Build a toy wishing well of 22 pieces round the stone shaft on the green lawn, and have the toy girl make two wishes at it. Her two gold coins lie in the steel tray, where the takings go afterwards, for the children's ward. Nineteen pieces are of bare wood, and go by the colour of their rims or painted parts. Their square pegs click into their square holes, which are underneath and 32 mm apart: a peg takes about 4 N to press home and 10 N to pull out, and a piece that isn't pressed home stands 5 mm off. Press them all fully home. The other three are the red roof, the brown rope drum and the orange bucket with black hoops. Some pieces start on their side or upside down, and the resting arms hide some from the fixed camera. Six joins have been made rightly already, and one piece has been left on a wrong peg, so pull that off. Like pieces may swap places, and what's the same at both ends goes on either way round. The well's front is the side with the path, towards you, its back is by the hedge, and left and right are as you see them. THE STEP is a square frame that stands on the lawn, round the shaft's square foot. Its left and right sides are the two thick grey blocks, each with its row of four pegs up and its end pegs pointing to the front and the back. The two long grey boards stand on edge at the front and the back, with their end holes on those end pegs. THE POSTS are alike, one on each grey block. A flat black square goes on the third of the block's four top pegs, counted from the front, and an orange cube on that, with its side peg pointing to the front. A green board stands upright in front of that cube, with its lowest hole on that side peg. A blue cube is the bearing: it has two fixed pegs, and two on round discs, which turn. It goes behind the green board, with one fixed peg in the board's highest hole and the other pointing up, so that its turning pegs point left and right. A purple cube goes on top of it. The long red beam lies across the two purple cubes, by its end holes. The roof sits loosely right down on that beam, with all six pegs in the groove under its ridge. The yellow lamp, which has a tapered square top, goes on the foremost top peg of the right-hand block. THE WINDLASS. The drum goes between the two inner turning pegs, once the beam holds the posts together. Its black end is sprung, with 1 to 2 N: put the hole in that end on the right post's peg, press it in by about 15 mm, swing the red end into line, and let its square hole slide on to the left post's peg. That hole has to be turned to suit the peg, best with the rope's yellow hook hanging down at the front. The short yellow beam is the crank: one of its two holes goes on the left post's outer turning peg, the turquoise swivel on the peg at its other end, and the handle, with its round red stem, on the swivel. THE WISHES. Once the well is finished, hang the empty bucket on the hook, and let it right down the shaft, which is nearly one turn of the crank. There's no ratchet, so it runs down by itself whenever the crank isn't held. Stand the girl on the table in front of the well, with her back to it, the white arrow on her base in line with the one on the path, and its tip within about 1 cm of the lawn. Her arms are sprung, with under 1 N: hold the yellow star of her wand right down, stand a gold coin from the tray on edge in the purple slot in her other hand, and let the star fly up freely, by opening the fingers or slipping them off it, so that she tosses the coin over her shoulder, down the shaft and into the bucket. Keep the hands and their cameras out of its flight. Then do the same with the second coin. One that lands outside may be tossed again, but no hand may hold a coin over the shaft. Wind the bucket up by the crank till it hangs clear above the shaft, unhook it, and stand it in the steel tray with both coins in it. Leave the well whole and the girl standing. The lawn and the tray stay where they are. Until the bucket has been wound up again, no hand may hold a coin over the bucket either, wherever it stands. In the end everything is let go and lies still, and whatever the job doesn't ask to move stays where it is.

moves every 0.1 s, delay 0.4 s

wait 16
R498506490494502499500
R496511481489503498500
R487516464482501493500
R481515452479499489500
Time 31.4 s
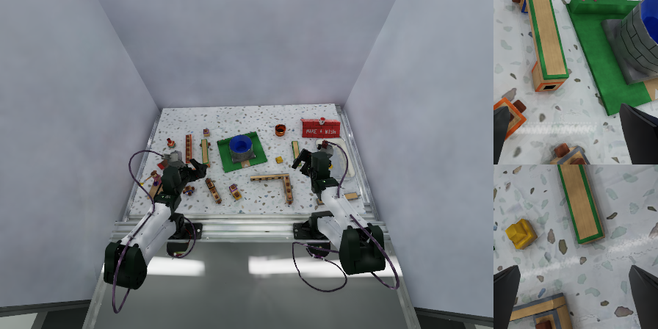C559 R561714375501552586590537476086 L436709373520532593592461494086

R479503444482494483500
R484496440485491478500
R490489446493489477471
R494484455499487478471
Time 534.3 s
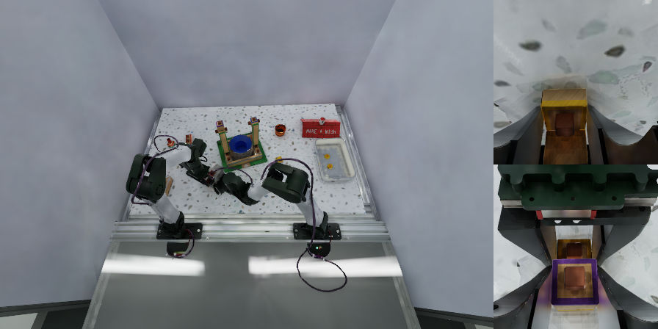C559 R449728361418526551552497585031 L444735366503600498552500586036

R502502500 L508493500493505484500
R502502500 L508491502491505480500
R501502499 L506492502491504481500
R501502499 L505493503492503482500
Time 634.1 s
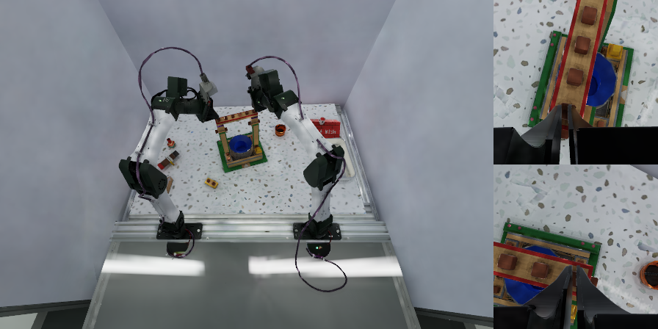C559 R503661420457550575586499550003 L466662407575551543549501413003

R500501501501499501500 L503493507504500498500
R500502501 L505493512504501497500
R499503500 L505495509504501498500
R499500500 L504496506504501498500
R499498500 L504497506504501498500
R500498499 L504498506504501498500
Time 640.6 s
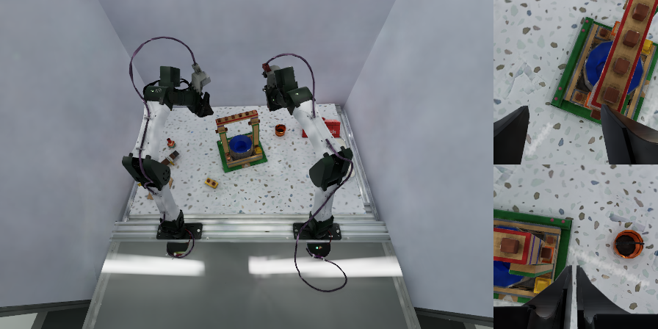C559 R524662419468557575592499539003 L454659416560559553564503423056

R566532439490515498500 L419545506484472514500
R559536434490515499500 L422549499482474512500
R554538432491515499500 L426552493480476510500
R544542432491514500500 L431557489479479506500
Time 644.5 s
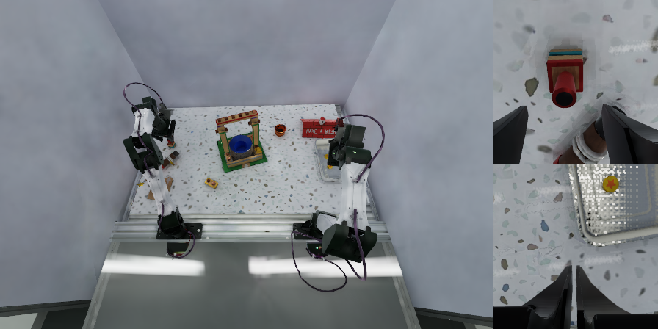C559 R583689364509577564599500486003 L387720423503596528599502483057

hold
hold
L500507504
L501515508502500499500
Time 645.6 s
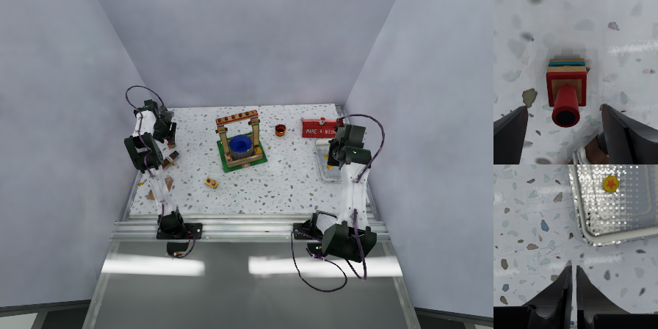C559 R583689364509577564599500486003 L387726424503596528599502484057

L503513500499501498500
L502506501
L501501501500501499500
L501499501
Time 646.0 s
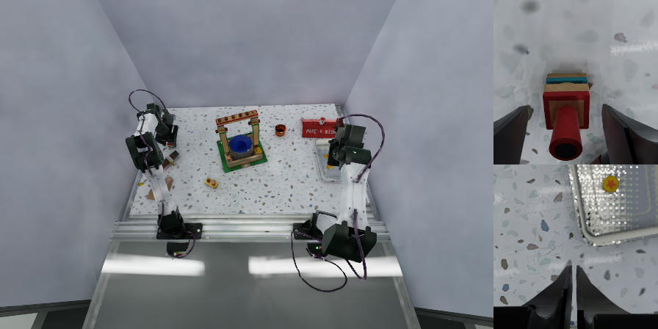C559 R583689364509577564599500486003 L387731425503596527599502484057

L501499501
L501499501501501499460
L501499501501501499460
L501499501501501499460
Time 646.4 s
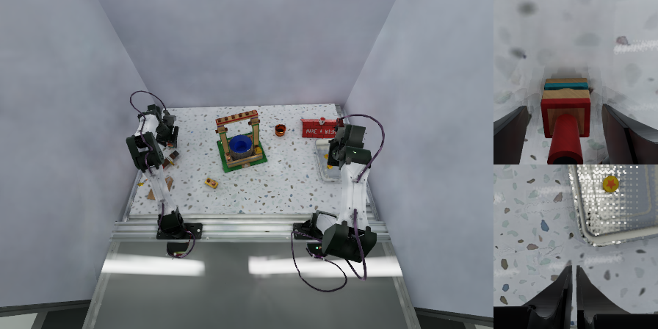C559 R583689364509577564599500486003 L387733425503596527599501484057

L502499501501501499469
L502499501501501499469
L502499501501501499469
L502498501
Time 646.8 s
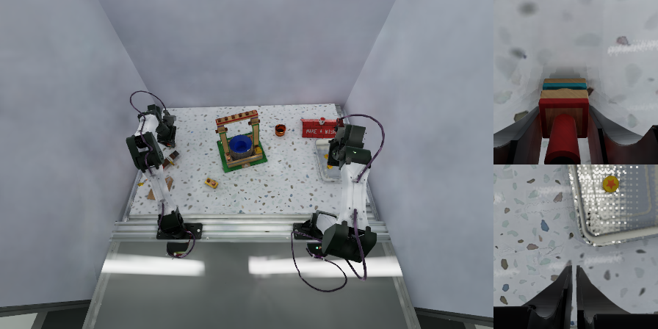C559 R583689364509577564599500486003 L387733425503596527599501484031

L502498501
L502498501
L502498501
L502498501
L502498501
L502498501
L502498501
L502498501
L502498501
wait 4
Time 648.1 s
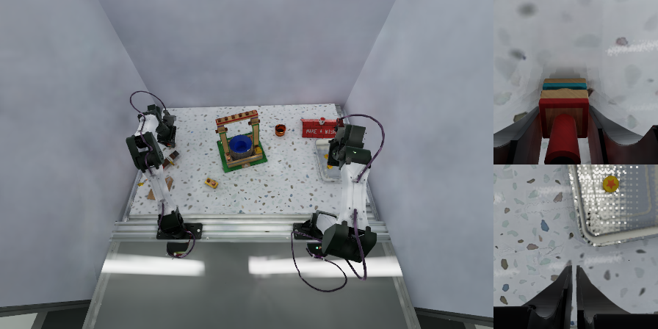C559 R583689364509577564599500486003 L387733425504596527599501484031

hold
L503491496497501500490
L506483491495502499490
L513460487496508500490
L519440485499513501490
L529431473501522502490
L539424462503529503490
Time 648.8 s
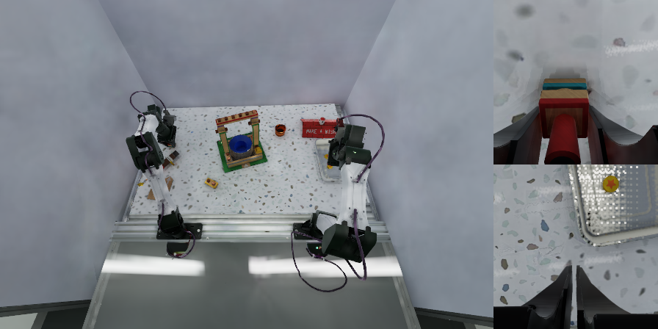C559 R583689364509577564599500486003 L387733424504596526599500484031

L550430448503536504490
L556445437501540504490
L558468432498546503490
L557483432497550503490
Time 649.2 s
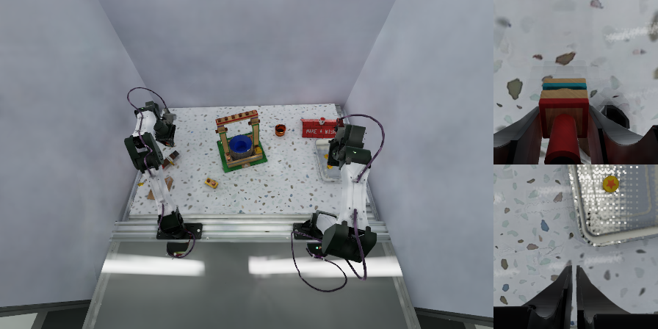C559 R583689364509577564599500486003 L390722419507597523597499475031

L555494439497553503490
L552499446497554503490
L549502456498554502490
L546505461499554501490
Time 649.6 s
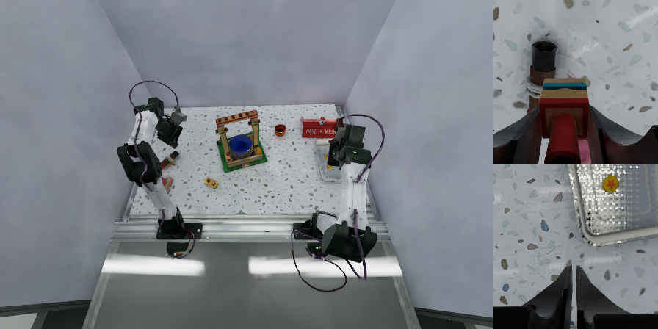C559 R583689364509577564599500486003 L406705401512597523581504441031

L544508464499554500490
L544509466499554499490
L543510469500554498490
L543512470501553497490
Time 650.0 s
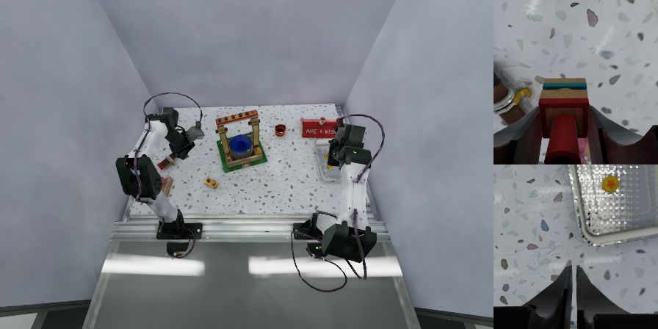C559 R583689364509577564599500486003 L422704384519597514542504409031

L539517471501548497490
L536520475502543497490
L528527481502532497490
L521534487501522498490
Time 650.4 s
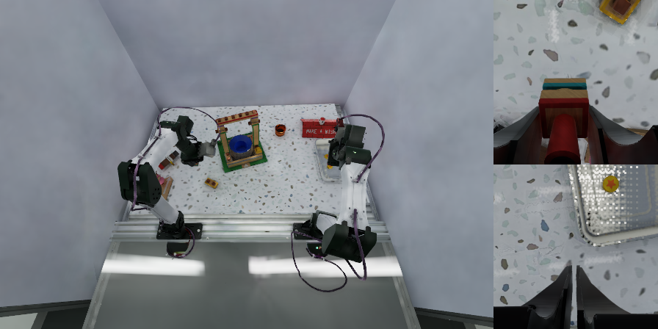C559 R583689364509577564599500486003 L434708375524597503493505400031

L511532488498512499490
L505527487496506500490
L503517491496503500490
L503511492496503500490
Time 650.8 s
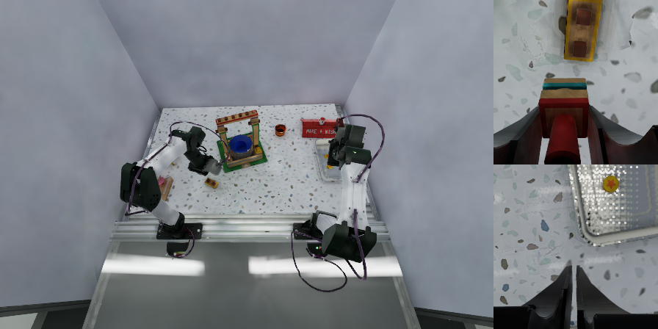C559 R583689364509577564599500486003 L443716367525597493456505410031

L504506494497503500490
L503505494496503500490
L503505492496503500490
L503504492495503500490
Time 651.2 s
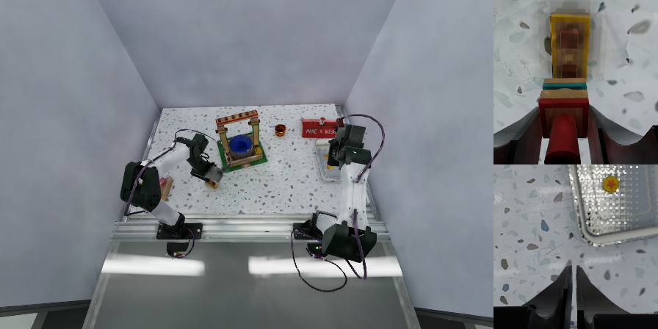C559 R583689364509577564599500486003 L444723364525597492451505413031

L503504492495503500490
L503504492495503500490
L502504492495502500490
L502504492495502501490
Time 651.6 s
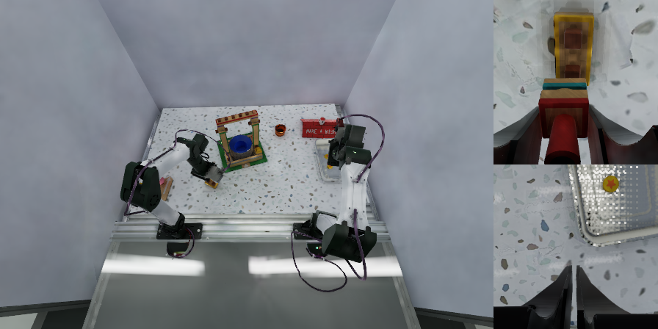C559 R583689364509577564599500486003 L444723365525597493451506413031

L502504492495502501490
L502504492495502501490
L502504492495502501490
L502504492495502501490
L502504492496502501490
L501502493496502500490
L500500495
L500500496
L499500497
L499500497
L499499498
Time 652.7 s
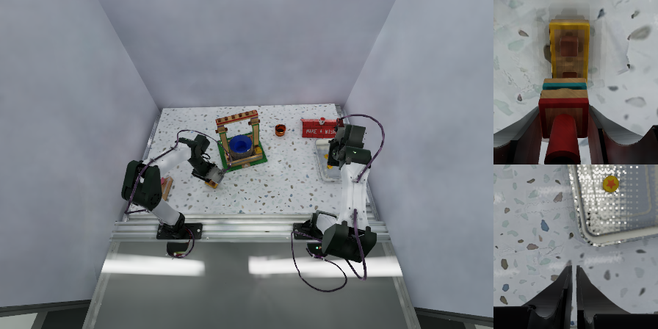C559 R583689364509577564599500486003 L445724364525596490450504414031

L499499498
L499499497
L499499498
L499499498
L500499500500501500490
L501499502501502499490
L501501501499502500490
L500503500
L500505500497500501490
L500505500
L500505499497500501490
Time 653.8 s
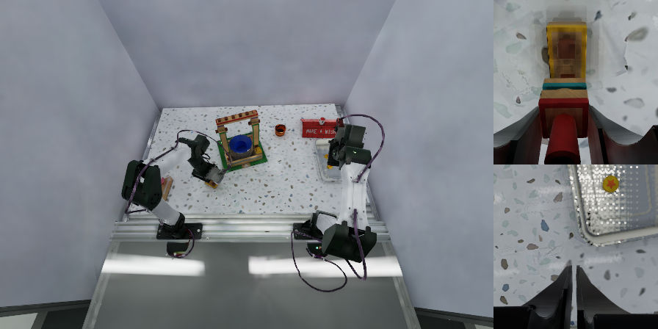C559 R583689364509577564599500486003 L445724364525596489449503414031

L500505499
L499504499498500501490
L499504498
L499504498
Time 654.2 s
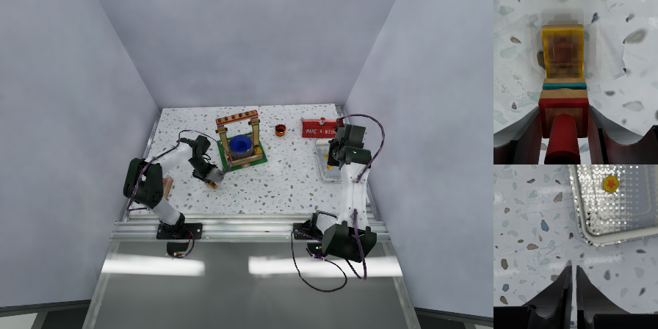C559 R583689364509577564599500486003 L445726363524596486448501414031

L499504499
L499504499
L499504498
L499504498
L499504498
L499504499
L499504499
L499504499
L499504499
L499504500
L500504500
L500504501
L500504501499499500490
L500504502
L500504502
L501501503
L501499504
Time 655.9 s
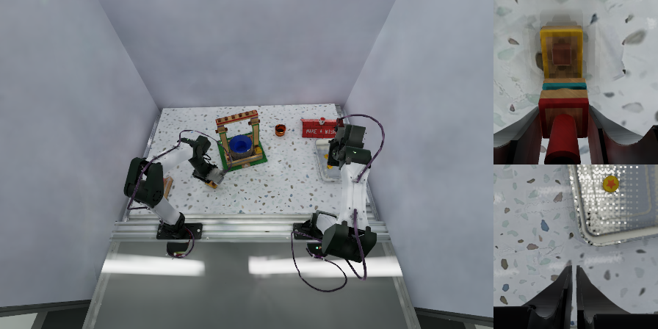C559 R583689364509577564599500486003 L445727363524596486448500414031

L501499504502499499490
L501499504
L501499504
L501499504
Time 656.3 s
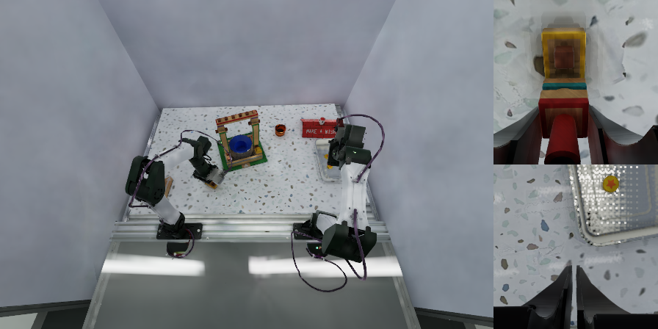C559 R583689364509577564599500486003 L445728363523596484448498414031

L501499504
L501499504
L501499504
L501499503
L501499502
L500499502
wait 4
L498503500
L497506499500500501490
L496510497500501502490
L495513495499501503490
L493515493498501503490
L491514492498501504490
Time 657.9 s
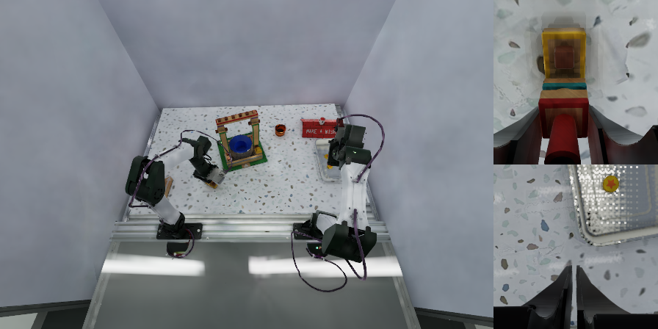C559 R583689364509577564599500486003 L445728363524596485448499414031

L491514490497501504490
L491514490496501504490
L494510492497501503490
L496506494498501502490
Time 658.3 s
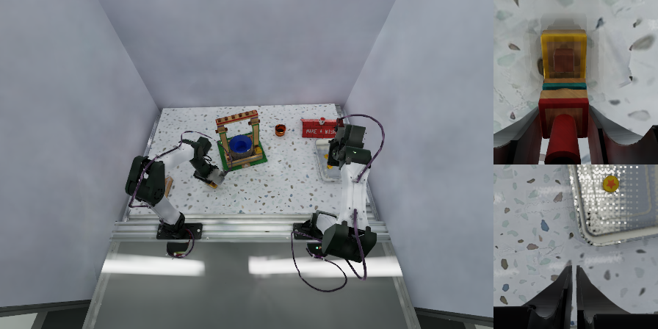C559 R583689364509577564599500486003 L445729364524596486448501414031

L499499499500501501490
L502492504502501500490
L501493504
L501493505
L500495504
L499498501501500500490
L499498501
L499498501
L500498500
L500498500
L500498500
L499498500
L499498500
L499498501
L499498501
L500498501
L500498501
L500498501
L500498501
L500498501
L500498501
L499498501
L499498501
L500498501
L500498501
L500498501
L500498501
L500498501
L500498501
L500498501
L500498501
L500498501501500500521
L499498501500500500521
L499498499500500500520
L499499499
L499499498
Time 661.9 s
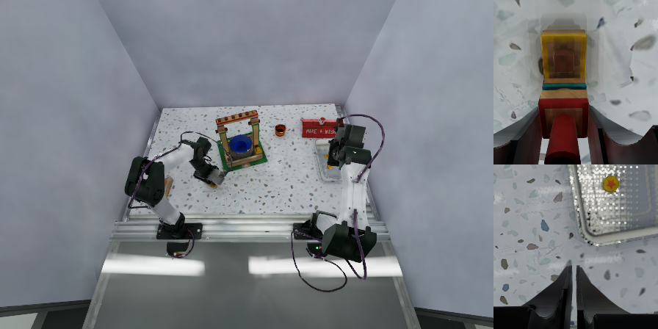C559 R583689364509577564599500486003 L445729364525596487448502414031

L499499498
L499499498
L499499498
L499499498
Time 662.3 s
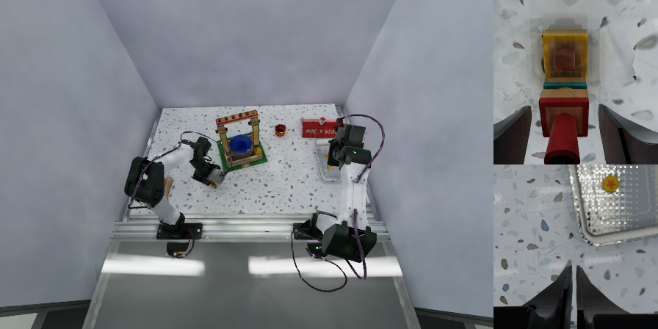C559 R583689364509577564599500486003 L445729364525596488448503414051

L496490495497500501500
L492480492495500502500
L488468493495498504500
L485458498497497505500
L466468497496485510506
L447482494493474516506
L436497484490460521505
L438503478488452524500
L457493474491448524500
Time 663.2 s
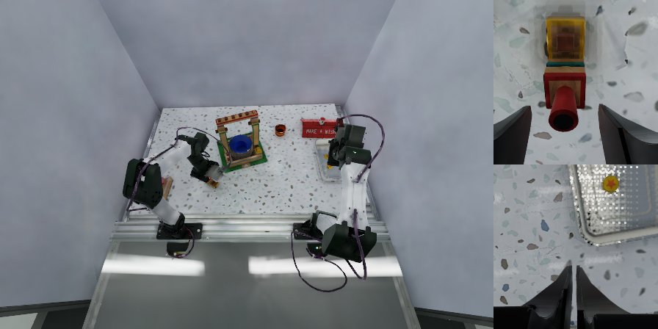C559 R583689364509577564599500486003 L444721365525596488450502413052

L471484471493446524500
L485474471497446522500
L494468473501447521500
L503463478506449519500
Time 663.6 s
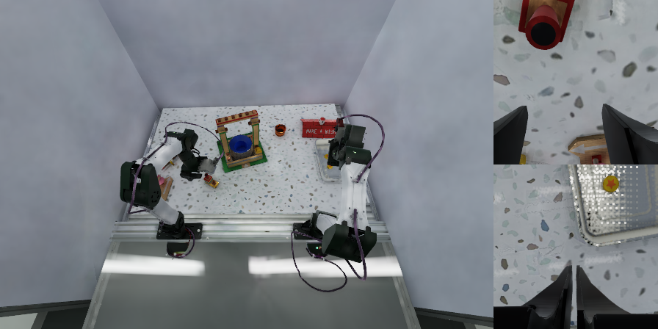C559 R583689364509577564599500486003 L430718364515598490483493402057

L507461482509450517500
L508461483511449515500
L509462484513449513500
L511465485514449511500
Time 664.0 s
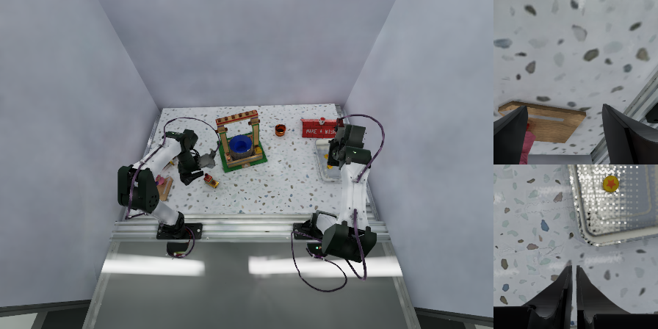C559 R583689364509577564599500486003 L427713358502600492532492406057

L511466486516449510500
L511470489516449508500
L510472492517448506500
L510476496518448505500
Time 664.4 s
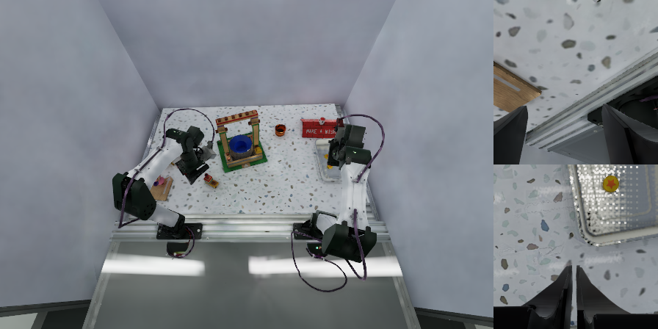C559 R583689364509577564599500486003 L433703355494600502569506428057

L510479499519448504500
L511484503520448504500
L511487508520448504500
L511492514521448504500
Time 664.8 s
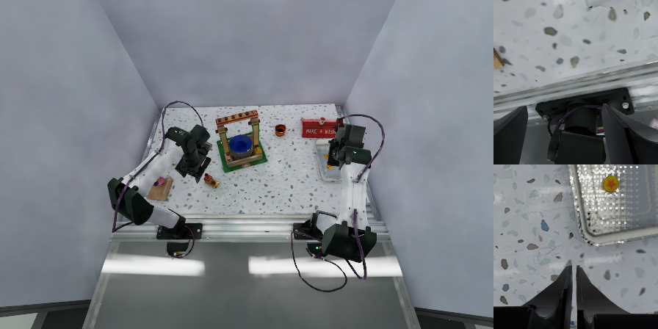C559 R583689364509577564599500486003 L439695351487599511593516466057

L512495519521447504500
L512504526521447503500
L512510531523447503500
L514521539525450501500
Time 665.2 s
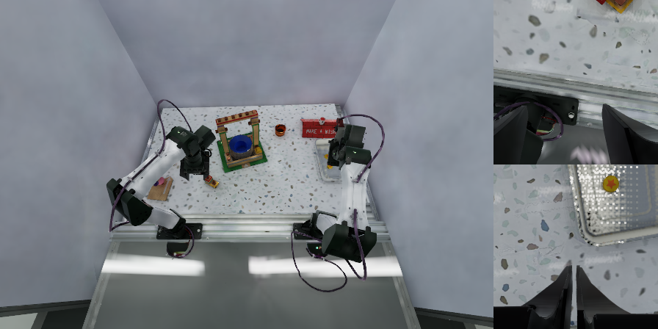C559 R583689364509577564599500486003 L444691351481596519598517512057

L517529547527453500500
L513546545523463501500
L506561540519472503500
L494563526511484506500
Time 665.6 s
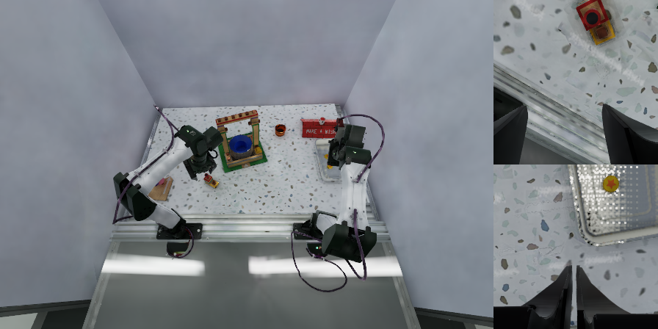C559 R583689364509577564599500486003 L449692355472593522581511558057

L488556519508492507500
L483541511504496508500
L478531505502497510500
L480519505502498509500
